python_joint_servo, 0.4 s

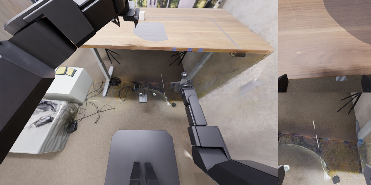R joints -5 10 1 -86 1 1 34, 607 -275 -200, 84 -9 -53, 1 -98 19, 99. L joints 80 -15 -67 65 61 38 -77, 774 101 109, 50 -5 -86, -11 -99 0, 91. Torso joints 120. Base. Camera 217 25 315, 50 1 -87, 2 -100 0
right.servo_j([-0.096, 0.170, 0.015, -1.504, 0.017, 0.009, 0.596])
right.gripper.move(0.099)
left.servo_j([1.396, -0.266, -1.168, 1.127, 1.061, 0.655, -1.352])
left.gripper.move(0.091)
torso.move(0.120)
base.move(0.000, 0.000, 0.000)

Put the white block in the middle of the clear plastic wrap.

left.servo_j([1.444, -0.242, -1.237, 1.059, 1.155, 0.641, -1.300])
